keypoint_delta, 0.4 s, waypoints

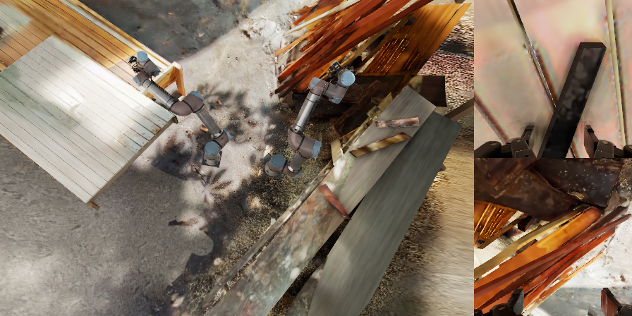R 811 1350 1189, 24 61 75, -91 42 -5, 88. L -684 1807 1466, -32 90 29, -82 -11 -56, 59. Camera 1822, 7 93 36, 100 -8 0

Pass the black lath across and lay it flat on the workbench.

R500500500496502499504498500 L502498500531503522466494477
